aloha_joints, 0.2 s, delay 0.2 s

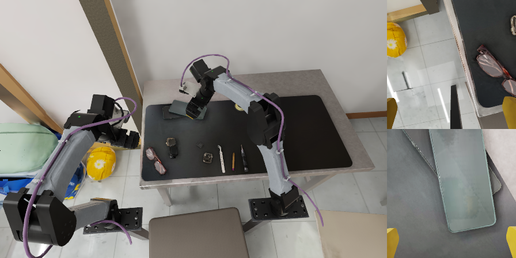R joints 30 129 115 -56 -9 -28, 439 -32 104, 21 30 -93, 85 -52 3, 92. L joints -9 70 60 -60 2 5, 258 261 162, 32 -8 -94, -26 -97 0, 92. Camera -150 9 861, 53 -2 -85, -7 -100 -2
[-0.165, 1.230, 1.042, -1.045, 0.031, 0.091, 0.99, 0.520, 2.255, 2.014, -0.985, -0.153, -0.481, 0.99]

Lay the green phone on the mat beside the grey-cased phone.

[-0.165, 1.230, 1.042, -1.045, 0.031, 0.091, 1.00, 0.496, 2.558, 2.494, -1.095, -0.278, -0.637, 1.00]
